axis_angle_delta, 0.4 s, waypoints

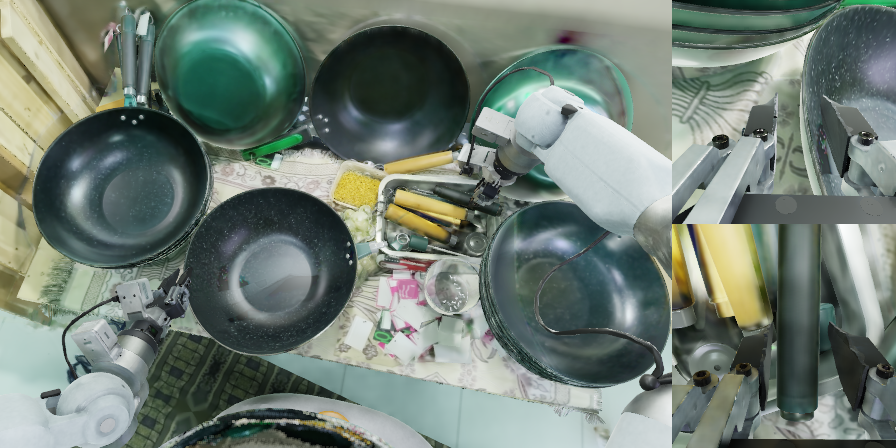R 618 -209 52, 3 12 -99, 96 -29 -1, 35. L 338 327 87, 84 2 -54, 24 -91 34, 27. Camera 131 -7 939, 39 7 -92, 19 -98 0

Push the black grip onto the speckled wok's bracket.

right position: 0.0 -0.2 -1.0; rotation: -1.00 0.03 -0.06 0.5; gripper: 1.0
left position: 0.1 -0.1 -0.4; rotation: 0.87 -0.09 -0.49 0.2; gripper: 0.0
